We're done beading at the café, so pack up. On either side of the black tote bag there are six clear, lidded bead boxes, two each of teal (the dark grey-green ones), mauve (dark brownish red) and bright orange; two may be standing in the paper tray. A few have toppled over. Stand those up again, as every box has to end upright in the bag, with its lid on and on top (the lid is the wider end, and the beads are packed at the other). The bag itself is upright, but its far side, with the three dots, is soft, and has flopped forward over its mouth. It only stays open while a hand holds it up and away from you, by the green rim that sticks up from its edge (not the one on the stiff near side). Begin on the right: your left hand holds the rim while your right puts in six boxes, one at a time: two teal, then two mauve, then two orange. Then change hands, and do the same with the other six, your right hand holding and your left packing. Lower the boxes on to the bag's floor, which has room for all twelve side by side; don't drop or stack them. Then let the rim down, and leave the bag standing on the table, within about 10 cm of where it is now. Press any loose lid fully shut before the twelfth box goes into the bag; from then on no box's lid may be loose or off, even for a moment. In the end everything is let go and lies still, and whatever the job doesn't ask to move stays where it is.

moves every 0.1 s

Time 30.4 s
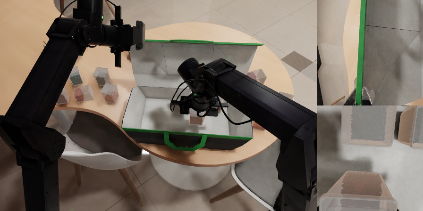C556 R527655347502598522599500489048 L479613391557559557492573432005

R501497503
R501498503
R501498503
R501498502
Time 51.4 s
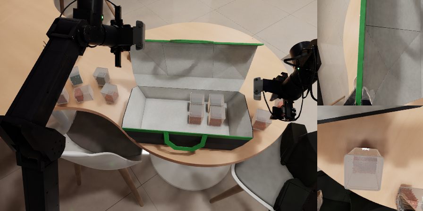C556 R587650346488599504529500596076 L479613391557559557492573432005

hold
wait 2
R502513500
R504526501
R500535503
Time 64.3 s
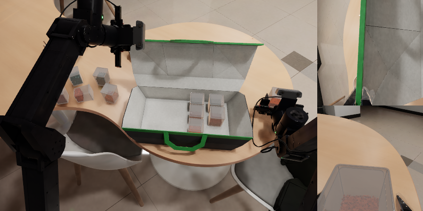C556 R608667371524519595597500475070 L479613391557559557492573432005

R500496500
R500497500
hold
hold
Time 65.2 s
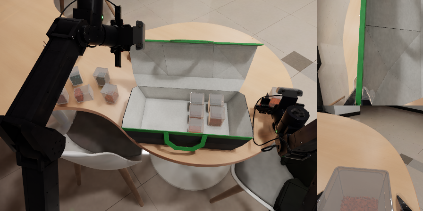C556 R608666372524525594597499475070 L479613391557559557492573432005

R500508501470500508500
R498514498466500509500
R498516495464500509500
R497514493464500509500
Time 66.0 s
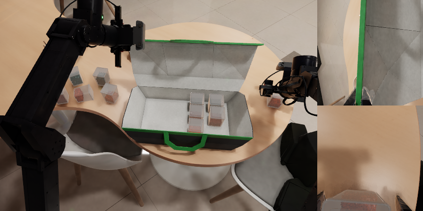C556 R609666376513587548597499476070 L479613391557559557492573432005

R495505485467500509500
R495504484471500508500
R495505486482500505490
R495506488490500503490
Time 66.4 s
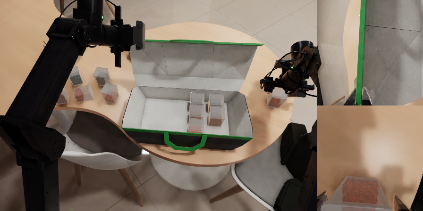C556 R608667374507597522597499476064 L479613391557559557492573432005

R497504492496500501469
R498501496498500501474
R499501496498500501486
R498501496498500501488
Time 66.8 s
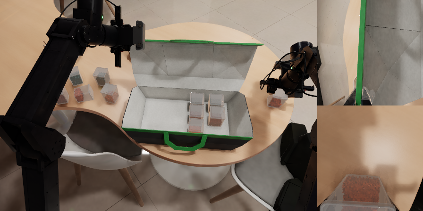C556 R608667373506598521597499476048 L479613391557559557492573432005

R498501496498500501488
R498500496498500501488
R492489491500500500490
R486478487
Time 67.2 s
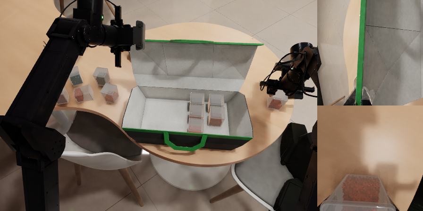C556 R607666370506598519597499476048 L479613391557559557492573432005

R475463479502499500490
R467454474502498499490
R464451467497497500490
R466452465493497501490
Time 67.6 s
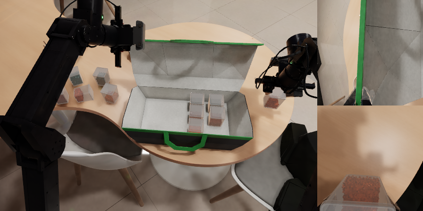C556 R594650361504598518598500481048 L479613391557559557492573432005

R464455463493497501490
R461457463494497500490
R452466467498497500490
R446474471502497499490
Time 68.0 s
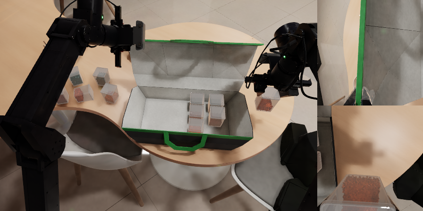C556 R577635348502599513599500487048 L479613391557559557492573432005

R441487476507498499490
R440495481510500499490
R445512485509501499490
R450525487508502499490
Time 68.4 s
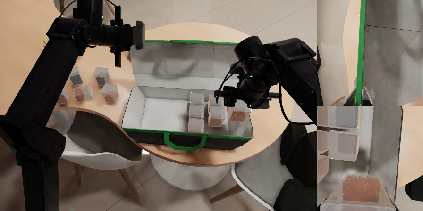C556 R554637338502598520600500491048 L479613391557559557492573432005

R464538488504503499490
R473542490502503500490
R484535495501503500490
R492526499501502500490
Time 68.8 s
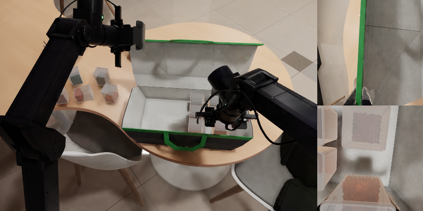C556 R544652333503598519599499490048 L479613391557559557492573432005

R496513503
R499505503
R500500503
R500500502
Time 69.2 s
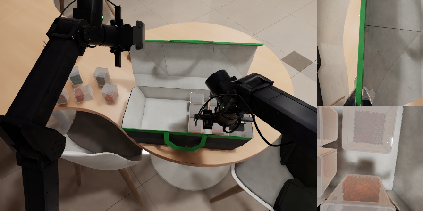C556 R544654333502598519599499490048 L479613391557559557492573432005

R500500502
R500499502
R500499502
hold
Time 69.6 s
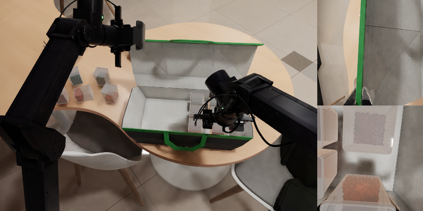C556 R543654333503598520599499489048 L479613391557559557492573432005

hold
hold
hold
R501514506
R502527511
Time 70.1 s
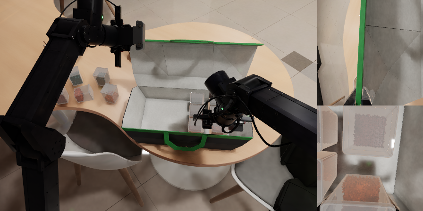C556 R543657334503598520599499489048 L479613391557559557492573432005

R502532512
R502528511
R500516508
R500507504
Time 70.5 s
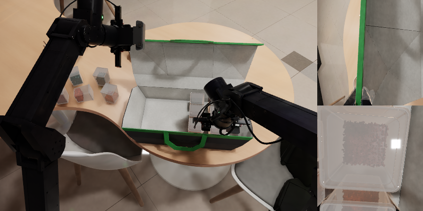C556 R544665337503598520599499488048 L479613391557559557492573432005

R499502501
hold
R500502499500499500514
R500502499500499500509
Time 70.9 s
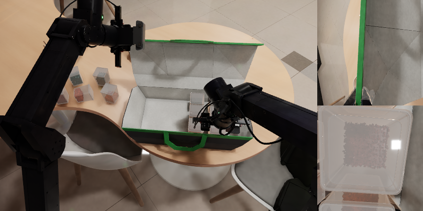C556 R544666337503598521599499488054 L479613391557559557492573432005

R500501500500500500506
hold
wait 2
R500485499501500500506
R500471499502500500506
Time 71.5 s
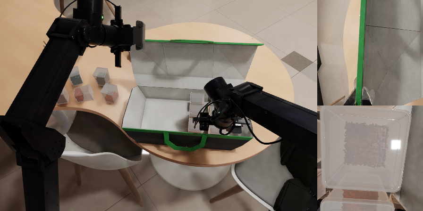C556 R544663338503598521599499489061 L479613391557559557492573432005

R501452503510497498506
R502443507516494495500
R503446510514484490500
R504454511510477486500
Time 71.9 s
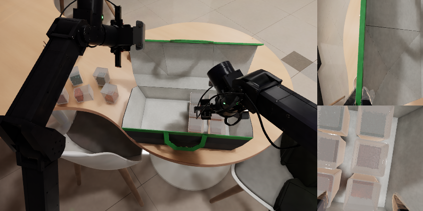C556 R544643341505592538600494501065 L479613391557559557492573432005

R506463508506472484493
R506465506505470483493
R507465509506470483492
R509467511507470484495
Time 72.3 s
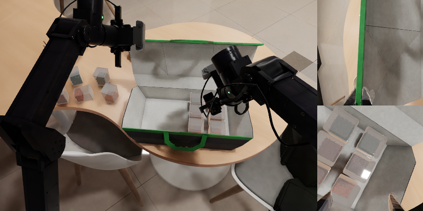C556 R545631344506588547590475536056 L479613391557559557492573432005

R512468514509470485494
R514468516510469486500
R515468521512469488494
R516469524513468489495
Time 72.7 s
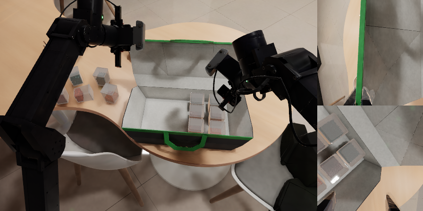C556 R551620350500581558566456561048 L479613391557559557492573432005

R520470527514467490493
R522469530515467492495
R524470532517466493494
R523472533517466494500
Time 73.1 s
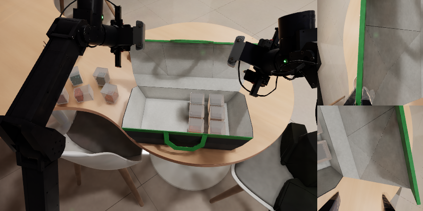C556 R562610360483571568535440572040 L479613391557559557492573432005

R521478531515468496495
R518481528514470497500
R511489522511476499500
R505496516508483499500
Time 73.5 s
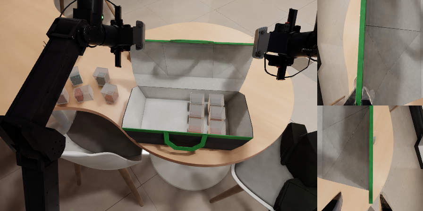C556 R571606371463561570512429569037 L479613391557559557492573432005

R499499507504490500500
R497497502503495501500
R497496500502497501500
R497497500
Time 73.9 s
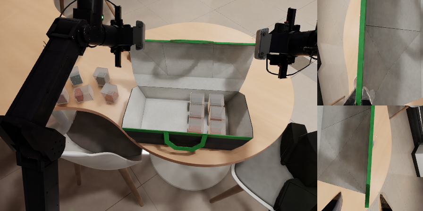C556 R571606372460560569507427568037 L479613391557559557492573432005

R497497500
R498497500
R499497500
R499498500
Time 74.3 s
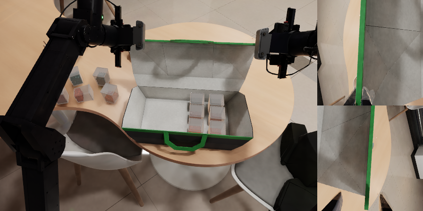C556 R570606372458560569507427568037 L479613391557559557492573432005

hold
hold
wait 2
R496504508
R493508516
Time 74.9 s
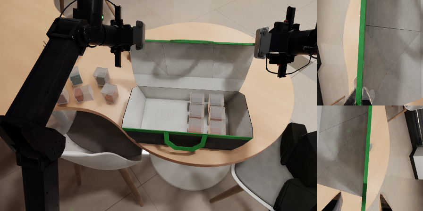C556 R570605373458559569507426567037 L479613391557559557492573432005

R491513521
R491517521
R493513517
R495510513
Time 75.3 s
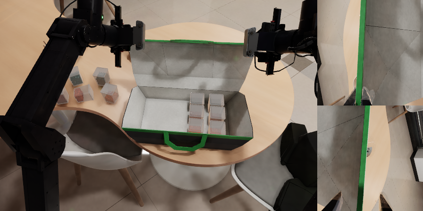C556 R566610380457559569506426567037 L479613391557559557492573432005

R499506508499502500464
R501503504499502500464
R502503502499501500479
R502502502
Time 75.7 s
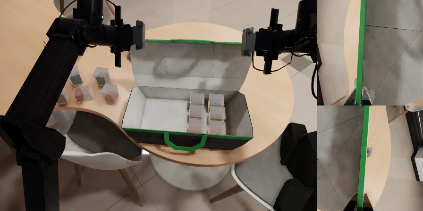C556 R565611381457559568507427568005 L479613392557559557492573432005

R502501502
R501502501
R501502501
R502502501
R502502501
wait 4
L499501500500501500530
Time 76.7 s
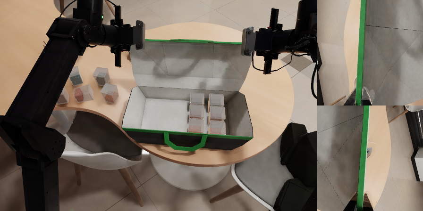C556 R565611381457559569507427567005 L479613391557559557492573432008

L499500499500501500530
L492491492500500499523
R500502498 L484478487502498499506
R500502497 L467472478499490499512
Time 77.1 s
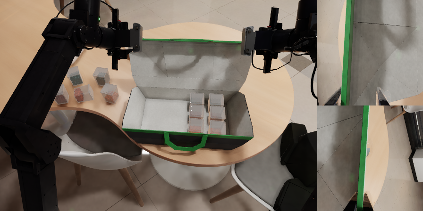C556 R565610382457558569507425566005 L475613387555562555493570429037

R501503497 L455470473497483499511
R501503498 L454479479494476498521
R501503498 L458489487492473497516
R501503498 L460502494490471496520
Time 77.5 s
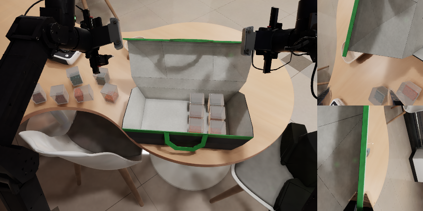C556 R565610381457558569507426566005 L458610379538570561515561422062

R501503498 L460507498489471495512
R501503498 L459512504489471493511
R501502499 L457517508489471491506
R501503499 L461526515489471489500
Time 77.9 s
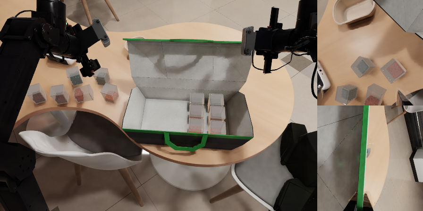C556 R565610381457558569507426567005 L443618379521579558547544423075

R500503500 L464531519489472488500
R500503500 L474534524491472487500
R501502500 L480535526492471486500
R501502500 L488536529494471486500
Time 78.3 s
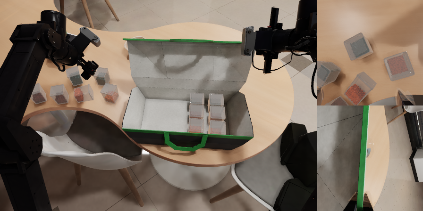C556 R565610381457558569507426567005 L433635385513586549577523440075

R501502500 L493536532496471485500
R501502500 L497534533498472485500
R501502500 L500532533500474486500
L501522528502479489500
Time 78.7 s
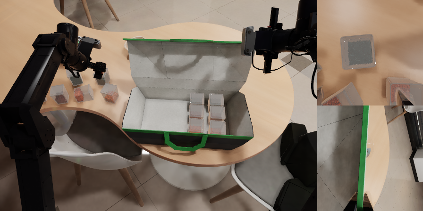C556 R565610381457558569507426567005 L432652393511589544595504468075

R500502500 L502514524503483491500
L501501518505490495500
L500493513506495498500
L500490510506499499500
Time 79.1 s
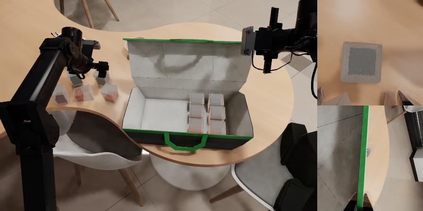C556 R565610381457558569507426567005 L432656397510589545598499479075

L500490508505500500500
L500489508505500500500
L500489508505500500500
L500491507504500500500
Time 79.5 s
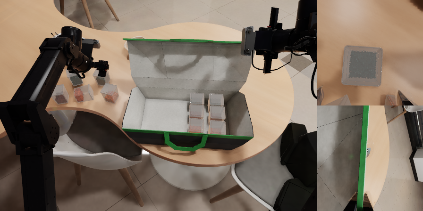C556 R565610381457558569507426567005 L432655398510588547598499480075

L500494504
L500496502
hold
hold
L502509507
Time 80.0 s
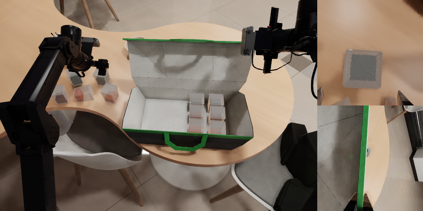C556 R565610381457558569507426567005 L432654399510587549598500479075

L504520513500501500500
L505533517
L505540516
L504531514
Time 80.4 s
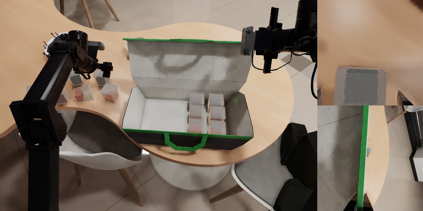C556 R565610381457558569507426567005 L434664405511587548598500479075

L503523512
L502513507501500500485
L501509503500500500485
L501506501500500500466
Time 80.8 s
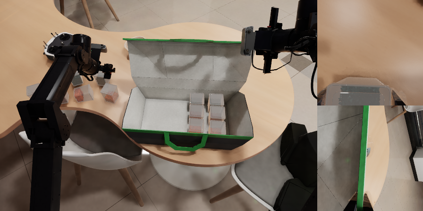C556 R565610381457558569507426567005 L434668407511586549598500478056

L501503501500500500473
L500505499499500500485
L500505498498500500487
L500505499498500500487
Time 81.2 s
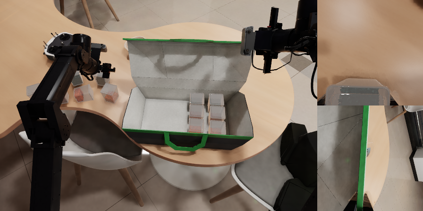C556 R565610381457558569507426567005 L434668408511586550598500478050

L500505499499500500487
L497491495503502499490
L494477492506503498490
L495456487513505497490
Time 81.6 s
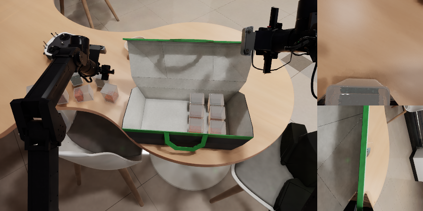C556 R565610381457558569507426567005 L434666404513585550597499477050

L493436489522506495490
L505428484522504495490
L516432478517501496490
L531448468507496498490
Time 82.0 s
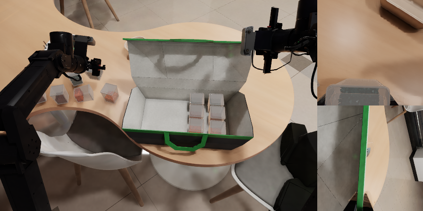C556 R565610381457558569507426567005 L435644395517573566597500475050

L539458463501493499490
L545470463497491500490
L547478464495489500490
L551489467493489501490
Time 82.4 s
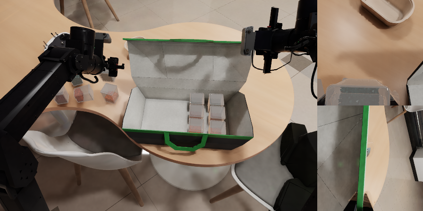C556 R565610381457558569507426567005 L454634381511576564599500483050

L554493470492489501490
L554499475493490500490
L554508478492491500490
L550525483492494501490
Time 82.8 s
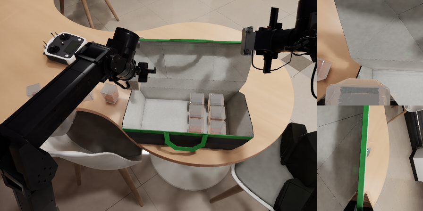C556 R565610381457558569507426567005 L477635371505582557600500491050

L548533487493496501490
L538539494495499501490
L530540500496500501490
L520532505499501500490
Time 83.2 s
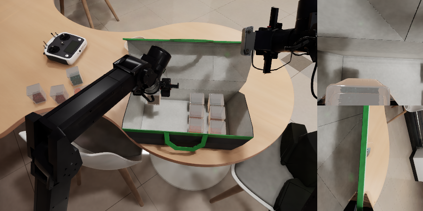C556 R565610381457558569507426567005 L492651367504587549600500490050

L513525507500501500490
L507510506
L503502504
L501498503
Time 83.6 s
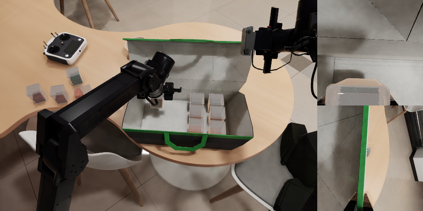C556 R565610381457558569507426567005 L494656368504587548600501490050

L501498502
L501498502
L501498502
L501498502
L500498502
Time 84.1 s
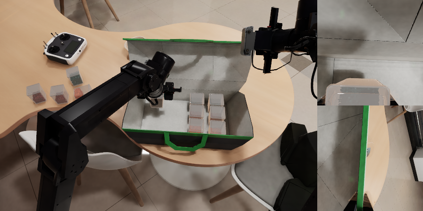C556 R565610381457558569507426567005 L494656369505587549600500490050

hold
hold
hold
L500512505499500500490
L501525510497500500490
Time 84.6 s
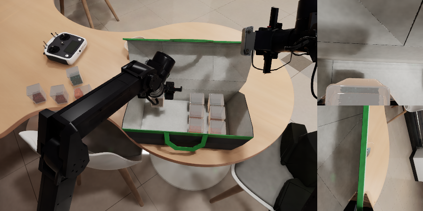C556 R565610381457558569507426567005 L494658370505587549600500490050

L501531509497500500490
L500527507
L501514504
L501506501
